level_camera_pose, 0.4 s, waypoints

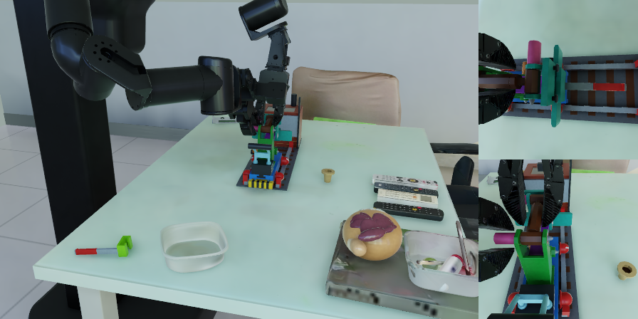R 35 393 1230, 24 72 65, -17 69 -71, 23. L 82 392 1271, -13 99 -8, 97 11 -22, 28. Camera 556, 0 37 93, 100 0 0
R509598558524572565483569429023 L521598568487599492597511478028

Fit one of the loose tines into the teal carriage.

R508598558524572565483569430031 L521598568488599491597510478033
